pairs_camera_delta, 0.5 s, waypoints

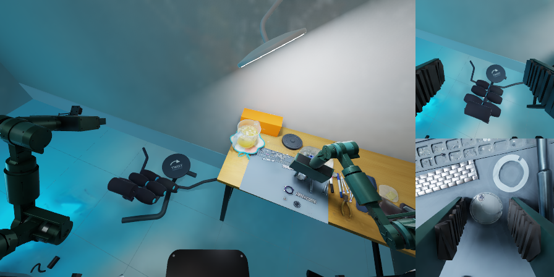R 469 189 904, 11 48 87, 83 44 -35, 40. L -446 -67 692, 2 -14 99, 100 3 -2, 80. Base. Camera 830, 0 -64 -77

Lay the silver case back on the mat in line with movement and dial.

R: position x=+2 y=+1 z=+0 rotation rx=+0.0 ry=+0.3 rz=+0.0 grip=-17 | L: position x=+0 y=+0 z=+0 | base forward=+0 left=+0 turn_left=-0.1
